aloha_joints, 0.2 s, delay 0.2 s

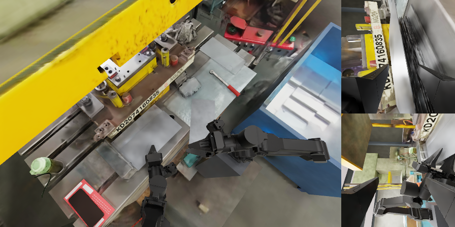R joints 39 13 15 -2 -10 90, 169 -131 245, 65 76 0, 0 0 -100, 84. L joints -59 108 37 51 -20 87, 286 -50 81, 75 -59 -31, -20 25 -95, 51. Camera 150 -13 821, 25 -27 -93, -74 -67 0
[-1.030, 1.884, 0.648, 0.895, -0.343, 1.519, 0.60, 0.680, 0.219, 0.259, -0.037, -0.181, 1.568, 0.98]

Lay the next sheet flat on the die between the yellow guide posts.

[-1.032, 1.889, 0.647, 0.911, -0.343, 1.515, 0.00, 0.689, 0.233, 0.266, -0.048, -0.171, 1.568, 1.00]
